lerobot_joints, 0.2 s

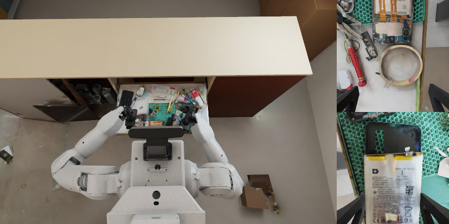R joints 9 -28 19 116 47 -41 81, 377 -131 41, 8 34 -94, 97 -24 0, 66. L joints 8 50 -35 -119 -35 42 84, 383 185 93, -1 -16 -99, -100 3 1, 85. Camera 1 -36 1404, 32 -1 -95, -2 -100 0
{"right_j1.pos": 9.3, "right_j2.pos": -27.5, "right_j3.pos": 18.8, "right_j4.pos": 115.6, "right_j5.pos": 46.8, "right_j6.pos": -40.6, "right_j7.pos": 80.7, "right_grip.pos": 73, "left_j1.pos": 7.8, "left_j2.pos": 49.6, "left_j3.pos": -35.3, "left_j4.pos": -119.0, "left_j5.pos": -35.3, "left_j6.pos": 42.1, "left_j7.pos": 84.0, "left_grip.pos": 95}

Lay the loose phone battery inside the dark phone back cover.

{"right_j1.pos": 9.6, "right_j2.pos": -26.8, "right_j3.pos": 18.5, "right_j4.pos": 115.1, "right_j5.pos": 46.6, "right_j6.pos": -39.5, "right_j7.pos": 80.4, "right_grip.pos": 27, "left_j1.pos": 8.0, "left_j2.pos": 49.4, "left_j3.pos": -35.5, "left_j4.pos": -119.2, "left_j5.pos": -35.7, "left_j6.pos": 42.6, "left_j7.pos": 83.9, "left_grip.pos": 96}
